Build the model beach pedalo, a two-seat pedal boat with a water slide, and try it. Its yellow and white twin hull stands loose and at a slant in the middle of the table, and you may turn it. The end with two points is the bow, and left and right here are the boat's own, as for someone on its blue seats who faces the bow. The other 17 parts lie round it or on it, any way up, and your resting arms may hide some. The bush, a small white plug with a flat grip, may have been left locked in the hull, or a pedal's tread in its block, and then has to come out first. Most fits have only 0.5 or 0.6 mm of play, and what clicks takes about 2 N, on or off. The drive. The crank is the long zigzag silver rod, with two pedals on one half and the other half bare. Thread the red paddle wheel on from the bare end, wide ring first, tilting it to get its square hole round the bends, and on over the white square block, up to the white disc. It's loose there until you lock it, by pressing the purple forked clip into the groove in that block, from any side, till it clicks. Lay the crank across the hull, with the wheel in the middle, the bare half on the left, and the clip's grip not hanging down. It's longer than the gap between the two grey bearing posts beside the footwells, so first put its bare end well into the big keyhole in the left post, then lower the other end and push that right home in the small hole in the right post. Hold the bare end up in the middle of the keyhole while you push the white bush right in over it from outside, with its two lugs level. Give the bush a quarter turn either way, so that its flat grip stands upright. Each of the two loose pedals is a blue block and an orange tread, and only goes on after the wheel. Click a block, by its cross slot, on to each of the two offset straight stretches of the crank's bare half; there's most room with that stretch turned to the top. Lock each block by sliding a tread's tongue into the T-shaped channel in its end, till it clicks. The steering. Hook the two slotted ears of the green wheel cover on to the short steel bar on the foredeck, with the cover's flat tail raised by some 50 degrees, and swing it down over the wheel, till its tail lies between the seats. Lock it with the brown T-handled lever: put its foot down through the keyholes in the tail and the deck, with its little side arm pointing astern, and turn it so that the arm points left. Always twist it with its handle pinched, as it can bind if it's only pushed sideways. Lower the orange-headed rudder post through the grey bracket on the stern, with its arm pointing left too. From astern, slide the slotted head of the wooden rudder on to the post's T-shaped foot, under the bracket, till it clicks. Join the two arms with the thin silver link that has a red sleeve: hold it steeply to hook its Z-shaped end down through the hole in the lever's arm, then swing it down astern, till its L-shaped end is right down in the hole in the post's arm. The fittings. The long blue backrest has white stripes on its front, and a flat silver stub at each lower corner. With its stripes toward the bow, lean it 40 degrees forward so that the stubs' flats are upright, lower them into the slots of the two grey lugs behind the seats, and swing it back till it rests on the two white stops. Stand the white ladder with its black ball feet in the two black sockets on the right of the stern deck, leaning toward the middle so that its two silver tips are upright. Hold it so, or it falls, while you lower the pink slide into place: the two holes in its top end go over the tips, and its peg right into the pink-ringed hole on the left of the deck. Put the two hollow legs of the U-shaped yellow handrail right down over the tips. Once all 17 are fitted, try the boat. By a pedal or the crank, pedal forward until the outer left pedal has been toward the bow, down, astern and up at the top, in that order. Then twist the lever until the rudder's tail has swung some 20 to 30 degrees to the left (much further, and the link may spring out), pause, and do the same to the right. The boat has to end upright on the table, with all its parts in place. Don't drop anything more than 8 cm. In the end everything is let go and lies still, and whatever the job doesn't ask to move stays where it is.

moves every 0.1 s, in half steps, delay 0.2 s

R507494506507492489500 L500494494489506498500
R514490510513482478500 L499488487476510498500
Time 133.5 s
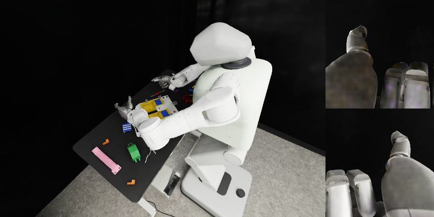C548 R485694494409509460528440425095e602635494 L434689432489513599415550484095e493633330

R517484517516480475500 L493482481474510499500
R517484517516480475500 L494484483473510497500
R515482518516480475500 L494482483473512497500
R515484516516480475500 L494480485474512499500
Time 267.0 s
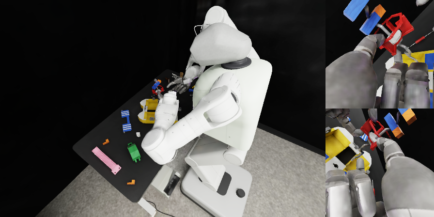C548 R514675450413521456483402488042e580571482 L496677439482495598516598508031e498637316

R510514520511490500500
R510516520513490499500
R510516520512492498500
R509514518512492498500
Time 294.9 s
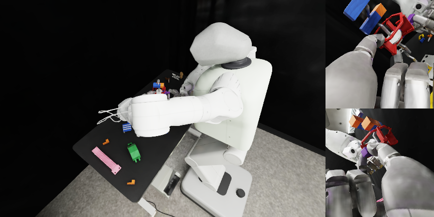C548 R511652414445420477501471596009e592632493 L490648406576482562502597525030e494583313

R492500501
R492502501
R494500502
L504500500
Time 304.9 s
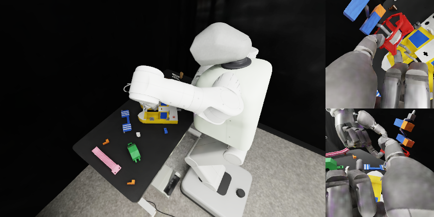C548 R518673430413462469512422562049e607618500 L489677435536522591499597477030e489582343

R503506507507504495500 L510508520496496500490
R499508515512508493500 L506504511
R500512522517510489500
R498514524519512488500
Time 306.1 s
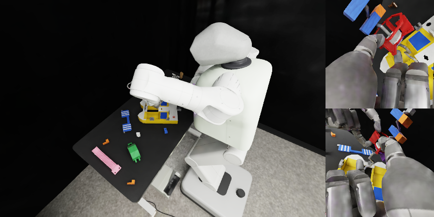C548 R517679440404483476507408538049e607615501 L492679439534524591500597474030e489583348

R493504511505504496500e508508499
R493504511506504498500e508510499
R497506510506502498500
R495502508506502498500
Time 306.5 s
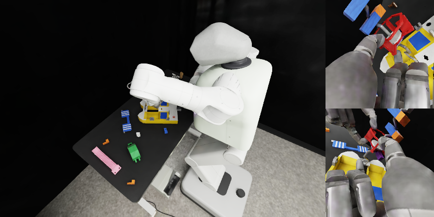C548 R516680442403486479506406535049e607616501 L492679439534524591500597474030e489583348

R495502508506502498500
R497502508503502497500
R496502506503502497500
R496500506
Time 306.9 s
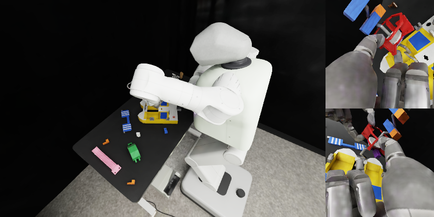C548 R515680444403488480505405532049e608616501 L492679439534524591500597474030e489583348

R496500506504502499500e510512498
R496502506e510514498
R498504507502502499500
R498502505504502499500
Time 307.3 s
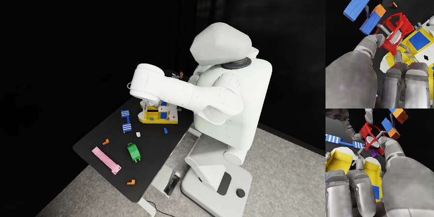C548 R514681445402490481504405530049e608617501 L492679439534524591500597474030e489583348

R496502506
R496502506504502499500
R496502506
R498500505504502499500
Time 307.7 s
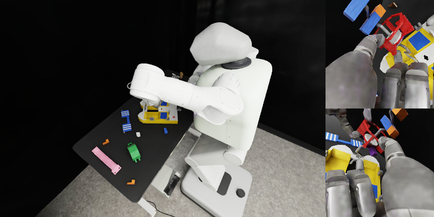C548 R514681446402491482503404528049e608617501 L492679439534524591500597474030e489583348

R497500503e510512498
Re510512498
hold
hold
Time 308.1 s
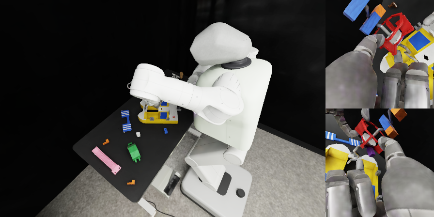C548 R513681447402492483503404526049e609618501 L492679439534524591500597474030e489583348

hold
hold
hold
R493500498500500500491
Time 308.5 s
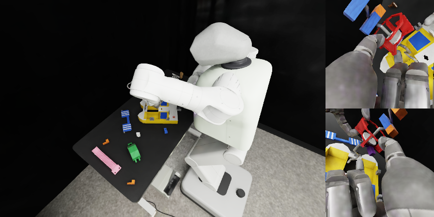C548 R513681447402492483503404526049e609619501 L492679439534524591500597474030e489583348

R486500497500500500491
R486500497
R487498499
R487498499
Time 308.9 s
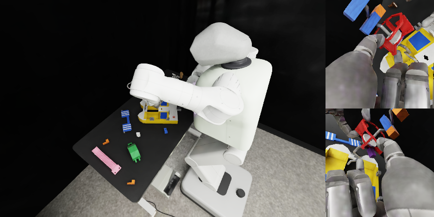C548 R511681446402492483503404526043e607619500 L492679439534524591500597474030e489583348

R490500497
R492500497
R491500499e504512499
R491500499499498498500e506514498
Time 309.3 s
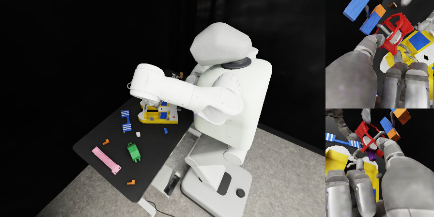C548 R509681446402492483503404526043e606620500 L492679439534524591500597474030e489583348

R495502498
R493500498
R493500498
R493500498
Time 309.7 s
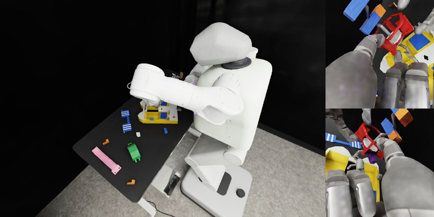C548 R507681446402493482502404526043e605621500 L492679439534524591500597474030e489583348

R495500498
R497500499
R496500500
R494500500e503514497
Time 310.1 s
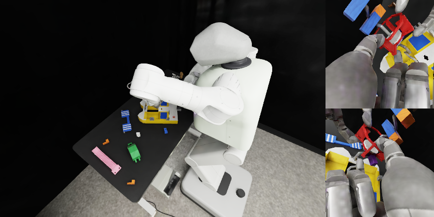C548 R506681445402493482502404526043e605622500 L492679439534524591500597474030e489583348

R493500498e505516496
R495502498
R493500498
R494500500
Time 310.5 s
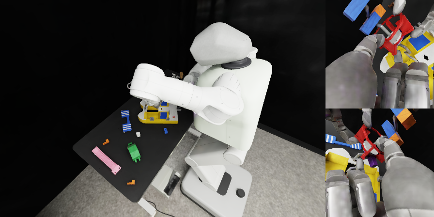C548 R504681445402493482502404526043e605623499 L492679439534524591500597474030e489583348

hold
hold
hold
hold
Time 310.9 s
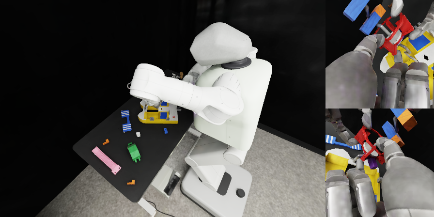C548 R504681445402493482502404526043e604623499 L492679439534524591500597474030e489583348

R499500498502500499473
R499500498502500499473
R500500500500500500488
R502500499500500500488
R502500499500500500488
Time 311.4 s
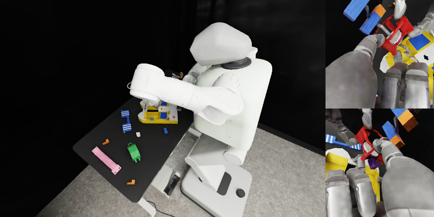C548 R504681445402493482502403526030e604623499 L492679439534525591500597474030e489583348

hold
L500500500500500500520
L500500500500500500520
L500500500500500500512
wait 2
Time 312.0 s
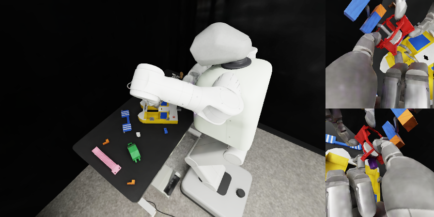C548 R504681445402493482502403526030e604623499 L492679439534525591500597474043e489583347

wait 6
L497500497
L491498493
L490498491
L491498493
L493498494
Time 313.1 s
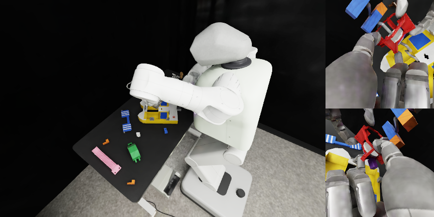C548 R504681445402493482502403526030e604623499 L491679439534525591500597474043e489583347

L493498494
L494500496
L494500496
L496500495
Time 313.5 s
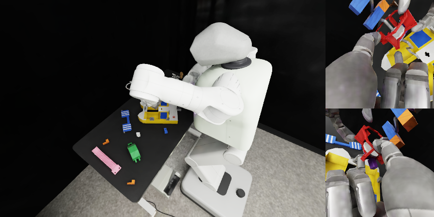C548 R504681445402493482502403526030e604623499 L489678437534524591500597474043e489582346

L494498496
L494498496
L494498496
L496500495
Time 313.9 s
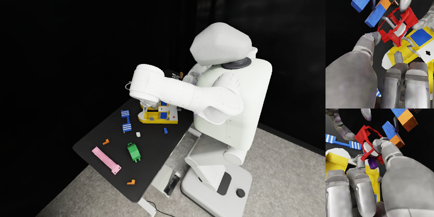C548 R504681445402493482502403526030e604623499 L488678436534524591500597474043e489582345

L496500495
L496500495
L494498496
L494498496
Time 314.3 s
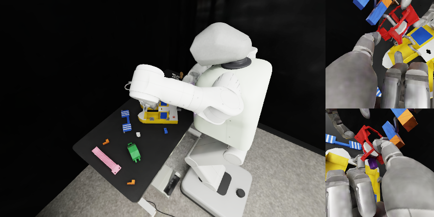C548 R504681445402493482502403526030e604623499 L487678436534524591500597474043e489582344

L497500497
hold
hold
hold
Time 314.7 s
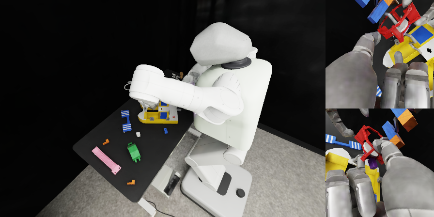C548 R504681445402493482502403526030e604623499 L486678435534524591500597474043e489582344

R492498501486504497490
R484496504471510492490
R482498505466510489490
R484502504468510489490
R484508504468510489490
R484514502466510489490
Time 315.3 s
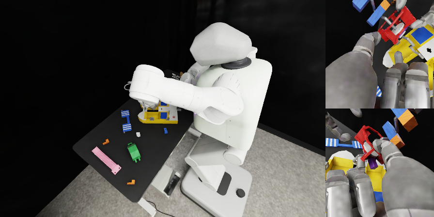C548 R500681446401498490498412547030e604624499 L486678435534524591500597474043e489582344

R484516504466512489490
R484518504466510489490
R485516501471508492490 L490502495501506504540
R485514501476508492490 L479504489502510506540
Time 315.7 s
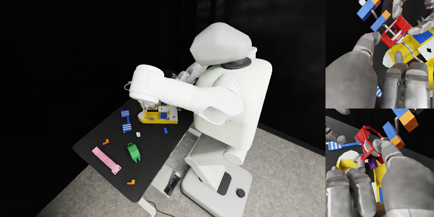C548 R497683447400503497496424565030e603626498 L486678435534525591500597474043e489582344

R488514502477508491490 L478504487502510506531
R492510501483506494490 L484508504502510506513
R494508500488504496490 L488512519500510506506
R494508500488502496490 L491514523500510506500
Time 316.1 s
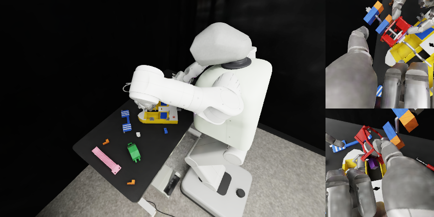C548 R495687448400509502496437578030e602628497 L482679434539525589495597476089e489582344

R496508500486502497490 L491514523502510506500
R496508500488504496490 L491514523502510506500
R494508500490504497490 L494512519500508504500
R494508500489504498490 L494512519500508504500
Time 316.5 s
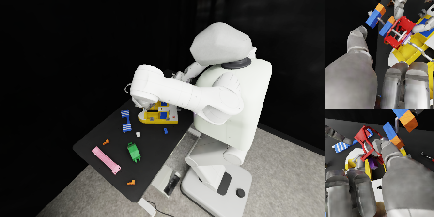C548 R494689448401513504496445584030e601629497 L479682439545526586488597478092e489586350

R494508500488504496490e491498499 L491514523502510506500
R494510500488504496490e489496500 L491516523502512506500
R494508500488502496490 L493514522500510506500
R494510500488502496490 L494514524500510506500
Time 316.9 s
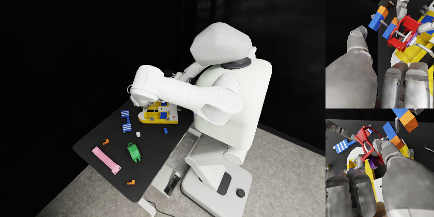C548 R492691449401515506498452588030e600630496 L477685443550527582482596479092e489589355

R494508500488504496490 L493512522501510504500
R495510498488504496490 L493514520501510504500
R495512498488502496490 L493514522502510506500
R494514500488502496490 L494514524502510506500
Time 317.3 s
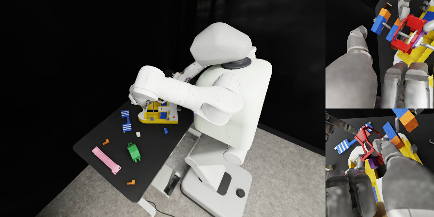C548 R491693449402518507499459591030e599630496 L476687447554528579478596481092e489593360

R494514500488504496490 L493514522500510506500
R496512500489504498490 L493514520500508504500
R496510500490502497490 L494512519501508504500
R496508500493502498490 L499508513501506504500
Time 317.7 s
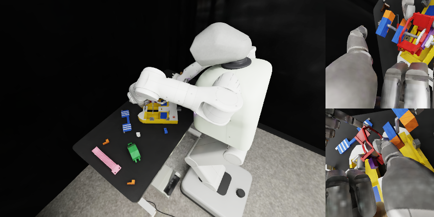C548 R490696449403522507500468595030e598632495 L473690452558530575472595484092e490598365

R497510497 L498506511501504502500
R499514496496502500490 L496506512501504502500
R499514496 L498508511501506502500
R499514498497500497490 L498506511501506504500
